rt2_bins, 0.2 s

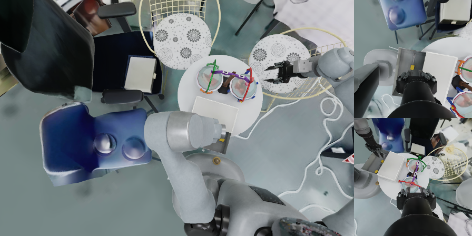R 607 -19 266, 12 39 -91, 96 18 20, 44. L 305 193 81, 5 -5 -100, 100 9 4, 33. Camera 221 327 1141, 12 2 -99, 20 -98 0

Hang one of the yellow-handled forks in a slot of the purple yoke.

0 127 127 128 129 137 118 142 125 128 123 129 130 116 173
